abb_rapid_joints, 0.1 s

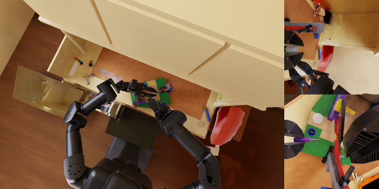R joints 66 -153 -68 -100 -119 60 -33, 501 -82 126, 42 2 -91, 77 -53 35, 10. L joints -53 39 -49 -88 53 22 -45, 552 7 195, 18 -96 -22, -97 -21 11, 12. Camera 413 46 1126, 11 4 -99, 38 -93 0
T_ROB_R: MoveAbsJ [65.7,-153.1,-67.6,-99.8,-118.5,60.4,-32.7], vmax, fine, tool0;
T_ROB_R: g_MoveTo 10.4;
T_ROB_L: MoveAbsJ [-53.4,39.5,-49.4,-87.5,52.6,22.3,-45.3], vmax, fine, tool0;
T_ROB_L: g_MoveTo 12.5;

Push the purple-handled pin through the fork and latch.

T_ROB_R: MoveAbsJ [65.5,-154.1,-67.7,-98.9,-118.2,60.8,-32.2], vmax, fine, tool0;
T_ROB_R: g_MoveTo 0.0;
T_ROB_L: MoveAbsJ [-53.2,39.3,-49.4,-87.3,51.9,21.2,-45.4], vmax, fine, tool0;
T_ROB_L: g_MoveTo 0.0;
